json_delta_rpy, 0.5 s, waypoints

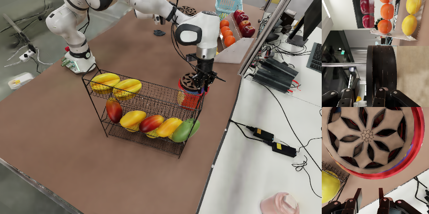R 808 -500 207, 26 -22 -94, 65 76 0, 32. L 354 198 207, 73 69 0, 0 0 -100, 32. Camera 855 -1143 871, -23 54 -81, 88 47 6

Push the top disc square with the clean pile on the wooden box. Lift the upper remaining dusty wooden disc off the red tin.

{"right": {"position": {"x": -7.7, "y": 5.9, "z": -12.4}, "rotation": {"roll": 0.0, "pitch": -0.1, "yaw": 0.0}, "grip": 0.38}, "left": {"position": {"x": -21.4, "y": -18.9, "z": 0.6}, "rotation": {"roll": -4.6, "pitch": 5.2, "yaw": 0.1}, "grip": 0.38}}
